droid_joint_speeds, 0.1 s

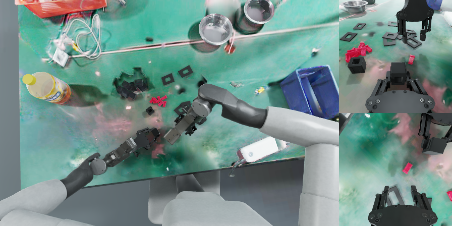R joints 80 14 -98 -86 15 18 70, 309 64 45, -26 22 -94, 64 77 0, 48. L joints -59 81 128 -106 -46 -44 -1, 284 183 21, 55 -78 -29, -81 -58 0, 30. Camera 258 118 857, 14 1 -99, 5 -100 0

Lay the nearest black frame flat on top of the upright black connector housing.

[0.14, -0.07, -0.16, 0.33, -0.05, -1.13, 0.25, 0.24, 0.00, 0.00, 0.00, 0.00, 0.00, 0.00, 0.00, 0.66]
